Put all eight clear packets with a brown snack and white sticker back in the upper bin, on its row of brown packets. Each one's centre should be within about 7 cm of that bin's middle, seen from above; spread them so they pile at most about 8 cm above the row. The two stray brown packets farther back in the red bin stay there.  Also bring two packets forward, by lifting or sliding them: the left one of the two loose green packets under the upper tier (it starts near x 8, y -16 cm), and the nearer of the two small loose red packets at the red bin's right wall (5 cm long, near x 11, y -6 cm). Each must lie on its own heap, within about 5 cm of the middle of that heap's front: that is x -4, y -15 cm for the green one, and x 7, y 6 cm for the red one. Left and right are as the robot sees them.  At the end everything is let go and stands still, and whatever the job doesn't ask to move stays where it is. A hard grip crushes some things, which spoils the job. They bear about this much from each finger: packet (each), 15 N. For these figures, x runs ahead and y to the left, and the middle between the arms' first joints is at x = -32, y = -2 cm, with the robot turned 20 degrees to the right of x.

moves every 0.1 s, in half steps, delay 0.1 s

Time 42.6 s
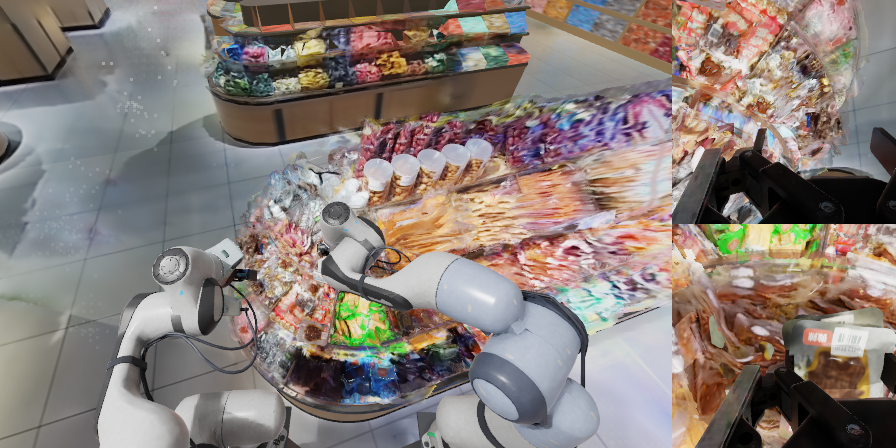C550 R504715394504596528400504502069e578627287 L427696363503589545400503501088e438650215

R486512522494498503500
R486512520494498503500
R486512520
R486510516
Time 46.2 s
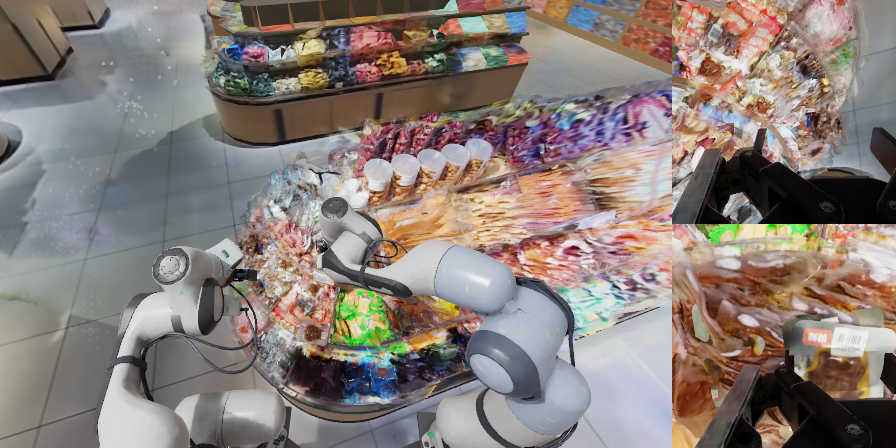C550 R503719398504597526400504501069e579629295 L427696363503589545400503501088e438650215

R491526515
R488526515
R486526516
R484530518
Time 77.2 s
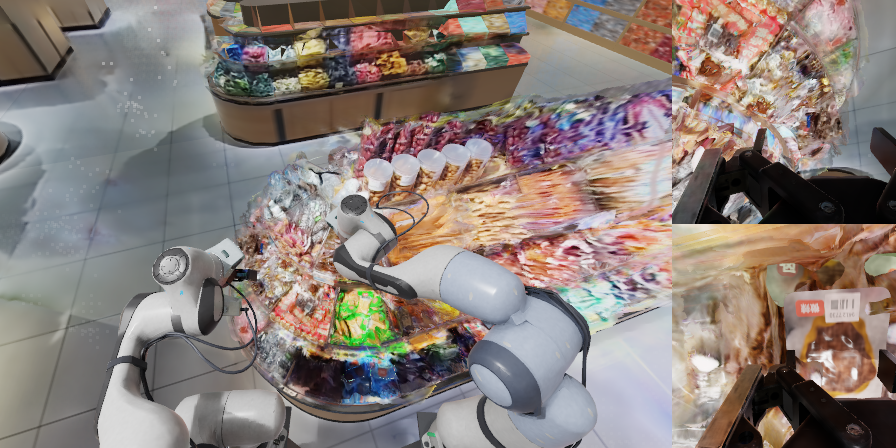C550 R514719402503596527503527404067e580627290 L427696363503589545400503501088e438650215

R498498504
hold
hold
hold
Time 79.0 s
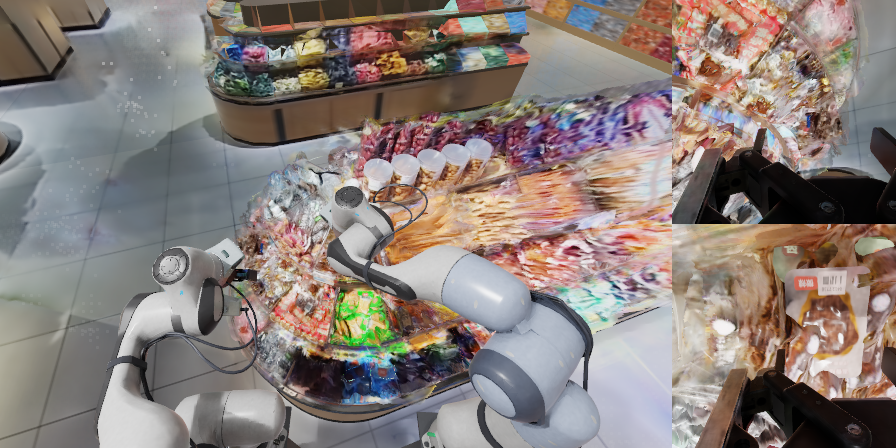C550 R509708399502596528502528404082e579626286 L427696363503589545400503501088e438650215

R477512396505508510500
R473516394507510511500
R475516394507510511500
R478516400507510511500
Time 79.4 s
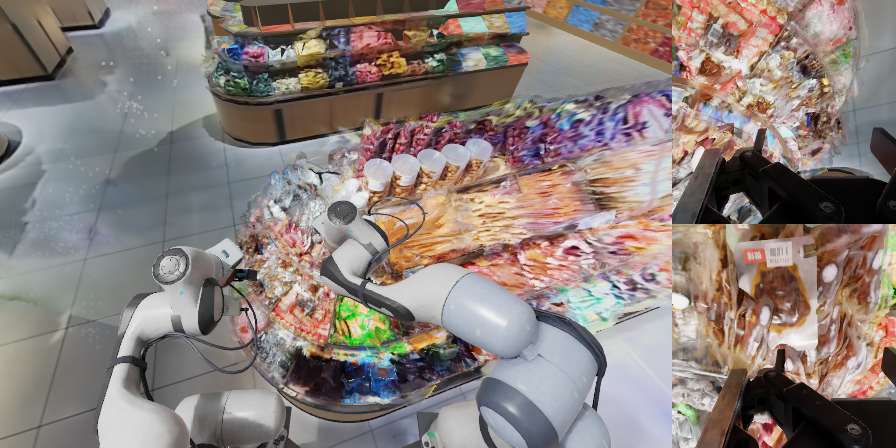C550 R503709386500596529499529404082e578625277 L427696363503589545400503501088e438650215

R478520402509510513500
R478526404509512513500
R483530409509512513500
R485546417509512513500
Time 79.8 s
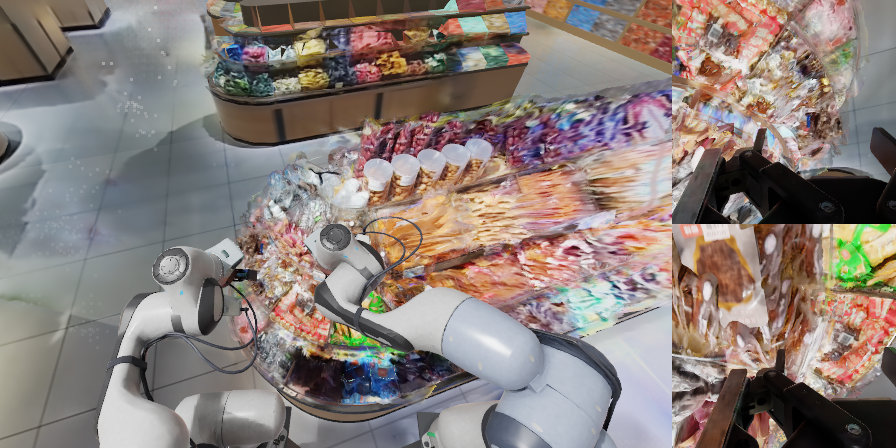C550 R496712374496595531494531405082e578625268 L427696363503589545400503501088e438650215

R490560427509512513500
R493566436509512513500
R501578452509512513500
R506586465509512511500
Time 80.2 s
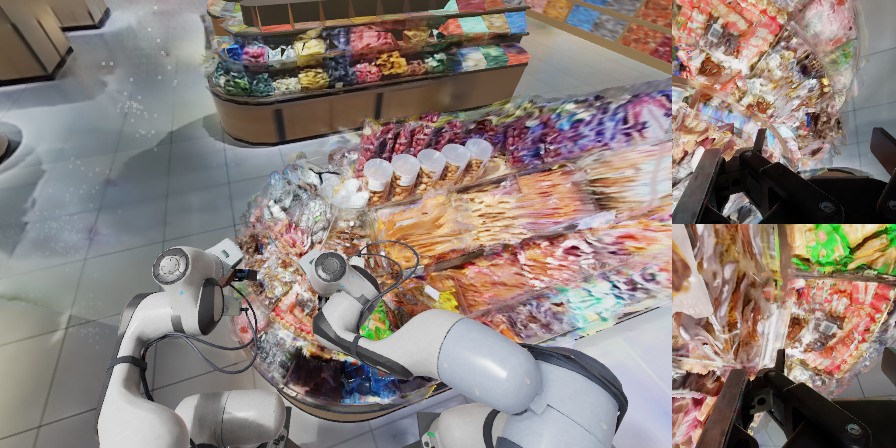C550 R490720364492594534489533406082e577625263 L427696363503589545400503501088e438650215

R512586477509510509500
R515592488509510507500
R514598499509510507500
R510600503507508509500
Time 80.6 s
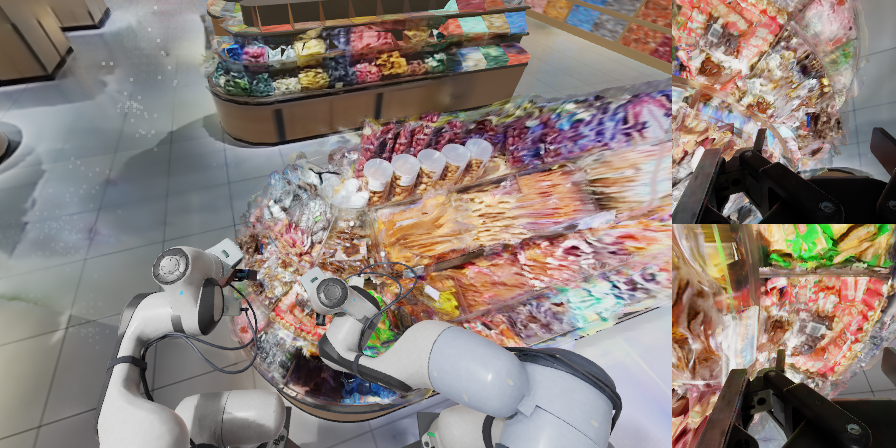C550 R489732359489592538484536408082e576625263 L427696363503589545400503501088e438650215

R506604503505508510500
R504608502503508510500
R506598497499506508500
R502574498497504510500
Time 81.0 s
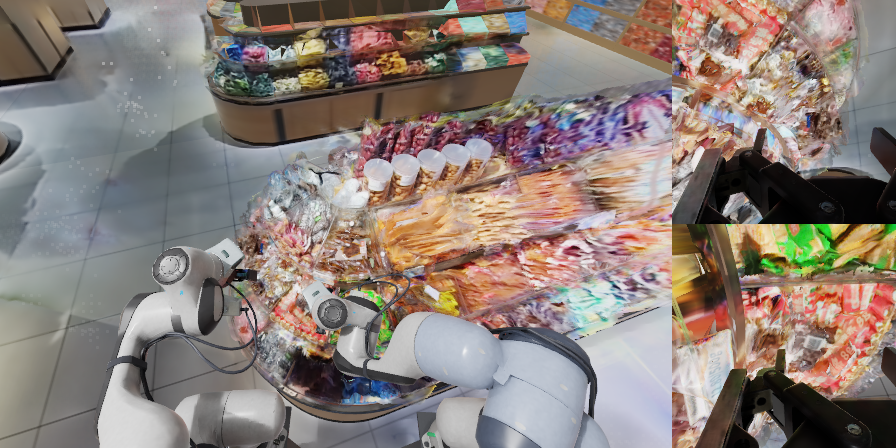C550 R489746359490589543480541411082e574626273 L427696363503589545400503501088e438650215

R494566503493504513500
R490546503493502511500
R490558505493504509500
R490562505492502505500
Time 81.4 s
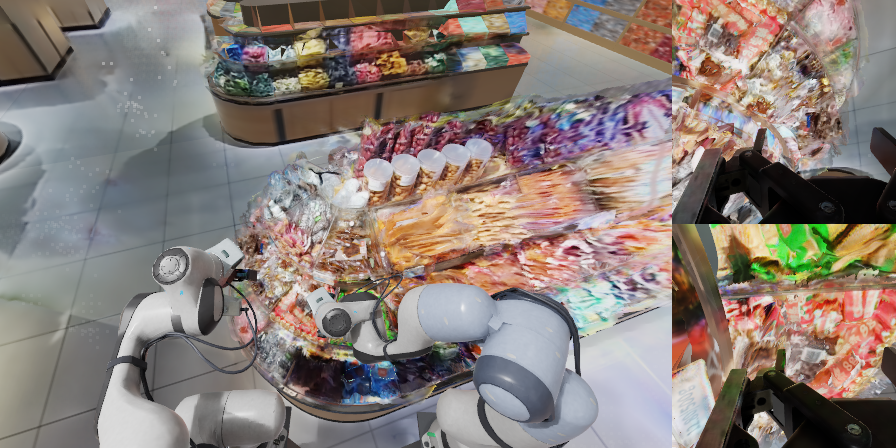C550 R489754361486588545477542412082e578628290 L427696363503589545400503501088e438650215

R494558499494502503500
R494552499
R494542503
R497534506
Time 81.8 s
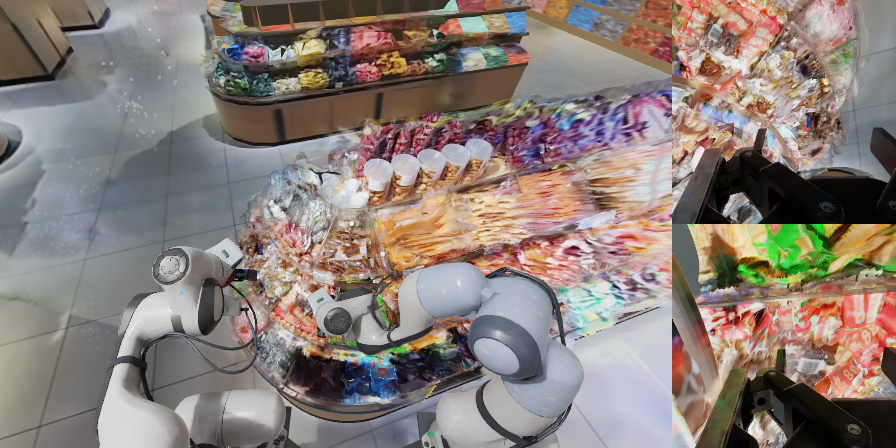C550 R488762363485589543476539411082e581632304 L427696363503589545400503501088e438650215

R498530504
R498526502
R500524500
R500522500
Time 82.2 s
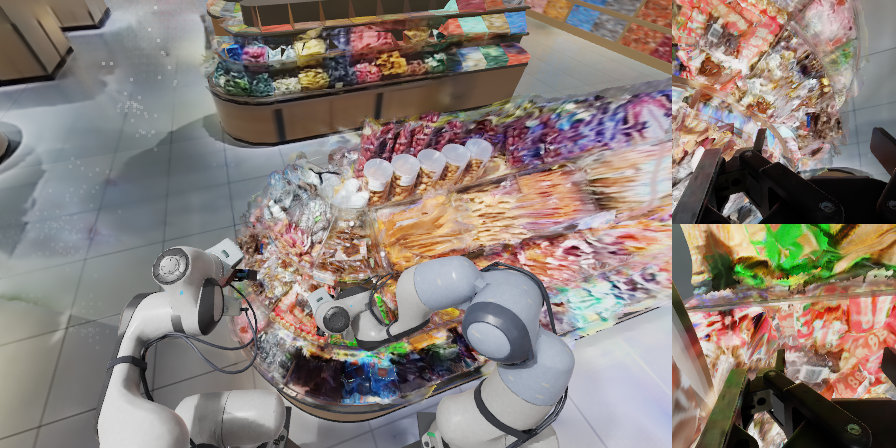C550 R487765365485589543476539411082e581635310 L427696363503589545400503501088e438650215

R500520500
R500518498
R501514494
R501508492
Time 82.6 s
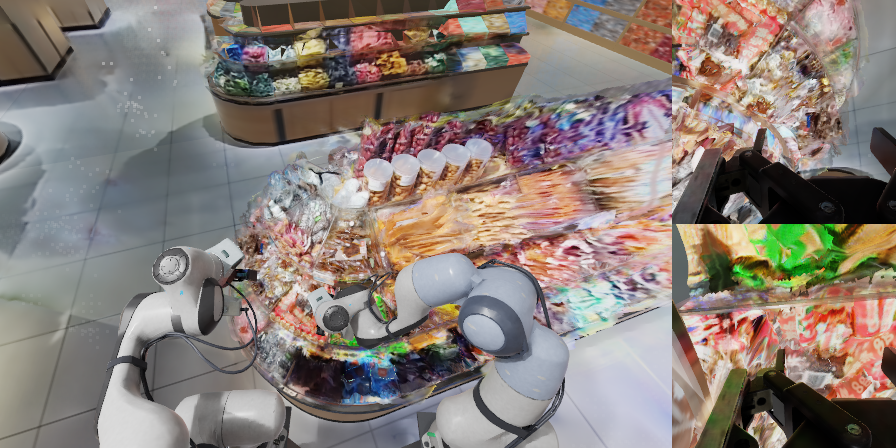C550 R487768367485589543476539411082e581637313 L427696363503589545400503501088e438650215

R503506490
R503502490
R505502489
R505502489
R505502489
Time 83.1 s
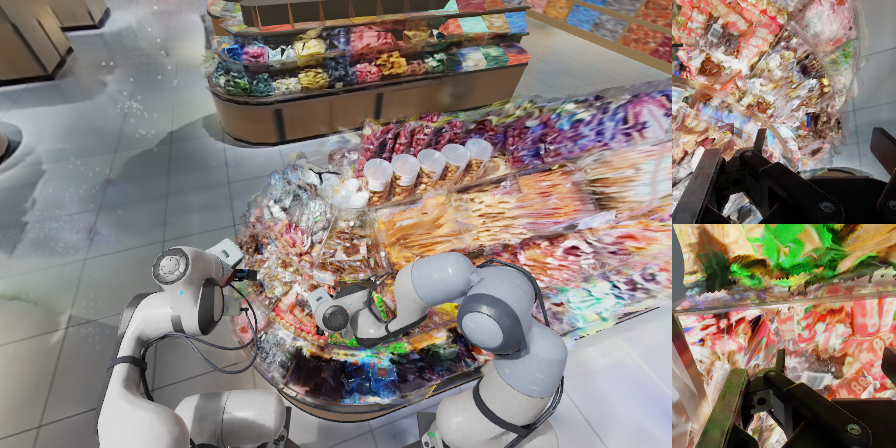C550 R487768367485589543476539411082e581638314 L427696363503589545400503501088e438650215

R507502491
R505502493
R506500495
R504498498
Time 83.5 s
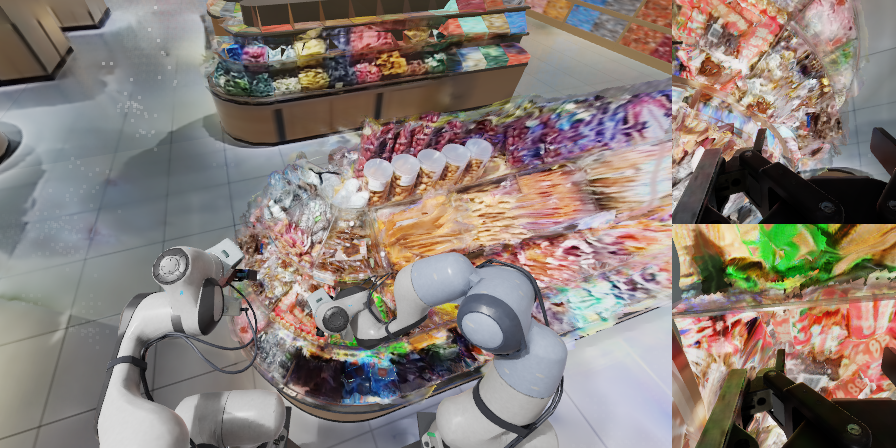C550 R487769366485589542476538411082e581638314 L427696363503589545400503501088e438650215

R502496500
R502496502
R502494502
R502494502
R502494502
R502496502
R502496502
R502496502
R502496502
R504496502
R504496502
hold
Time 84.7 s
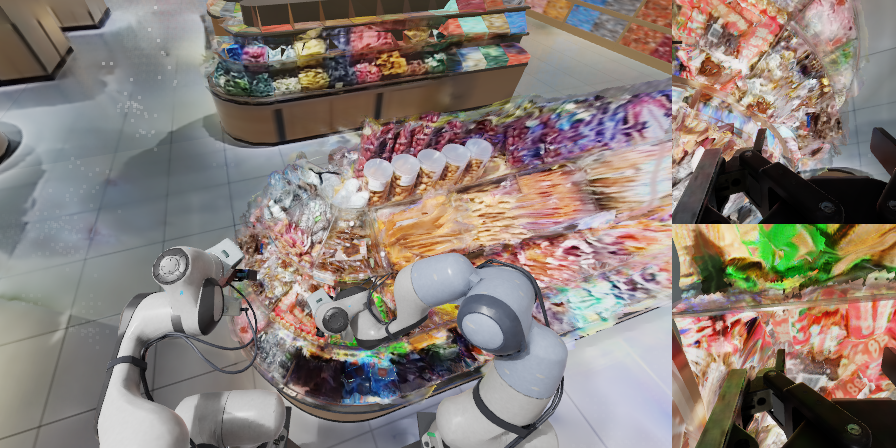C550 R487769365485589543476539411082e581637313 L427696363503589545400503501088e438650215

hold
hold
hold
hold
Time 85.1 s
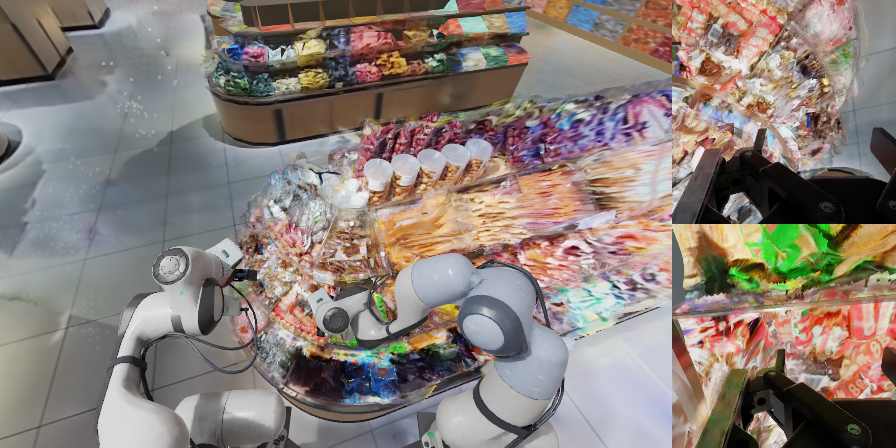C550 R487769366486589543476539411082e581637313 L427696363503589545400503501088e438650215

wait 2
R499506514
R503512528
R504518542
R503522552
R496520543
R488528535
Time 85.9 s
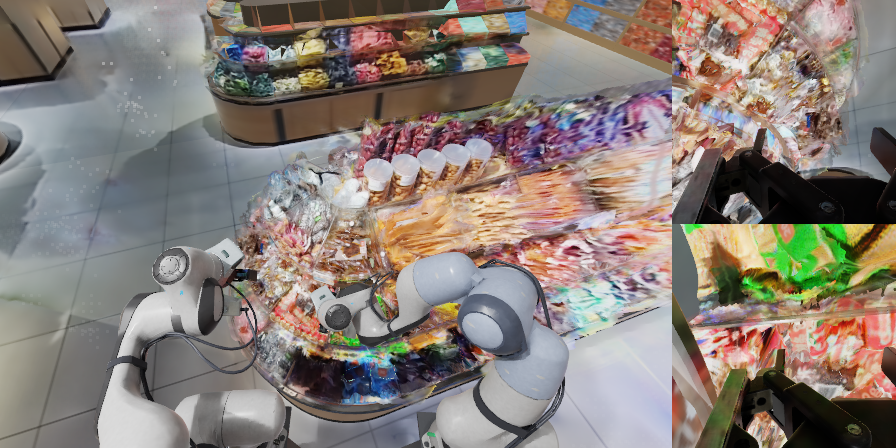C550 R490769370487589545474540412082e581637314 L427696363503589545400503501088e438650215

R483538528496494502500
R480538522494494503500
R478544516494496503500
R475544513494496503500
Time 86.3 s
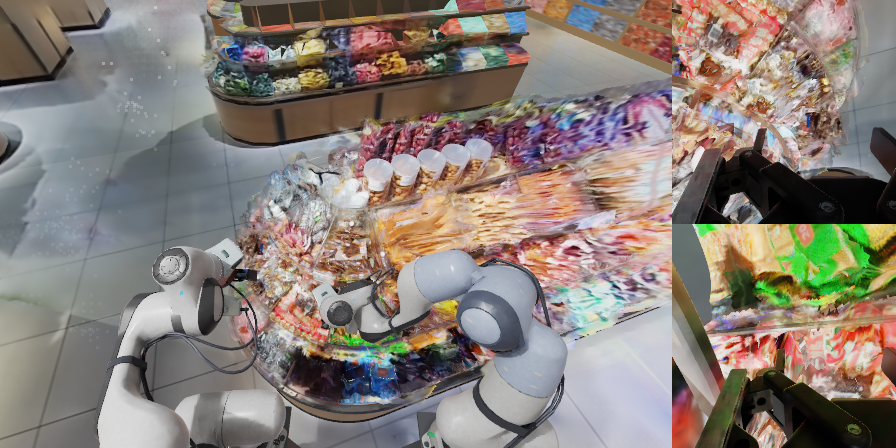C550 R492770373487588545474541413082e582638315 L427696363503589545400503501088e438650215

R475540511494496503500
R475540509496496502500
R475542507
R477544506
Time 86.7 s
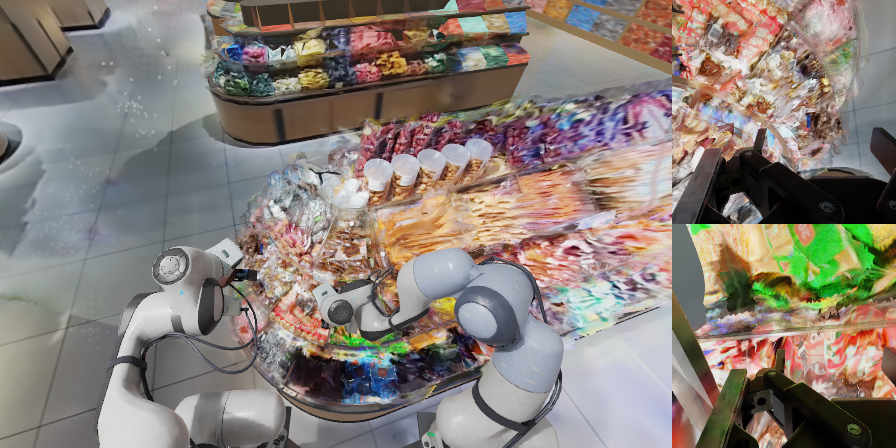C550 R491772374486589544475540412082e582640318 L427696363503589545400503501088e438650215

R477546506
R479542506
R479538506
R481532506
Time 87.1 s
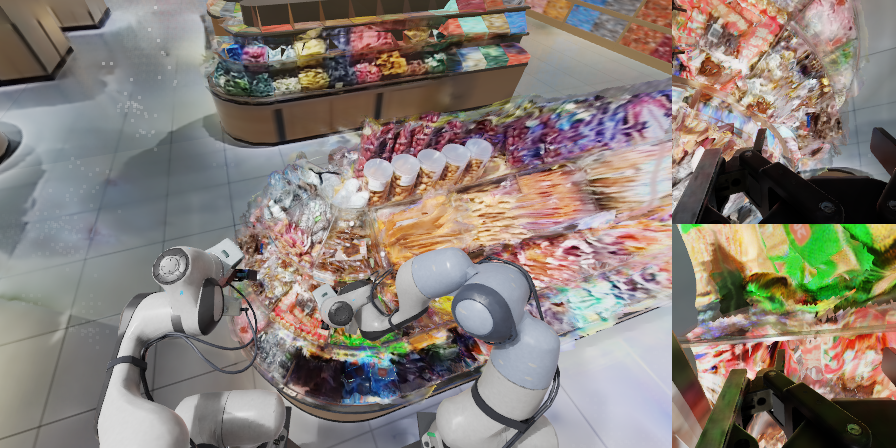C550 R491774374486589544475540412082e582642319 L427696363503589545400503501088e438650215

R481530506
R481528506
R481528506
R482528504
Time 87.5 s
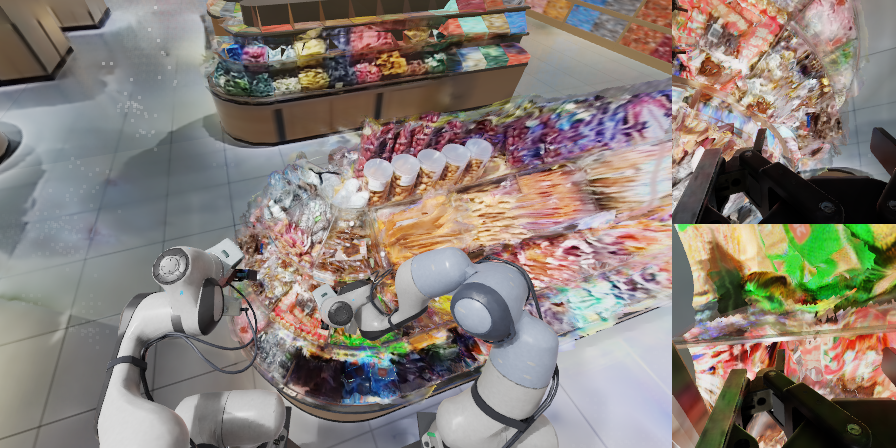C550 R490775374486588544475540412082e581642320 L427696363503589545400503501088e438650215

R486524501
R492516499
R498506500
hold
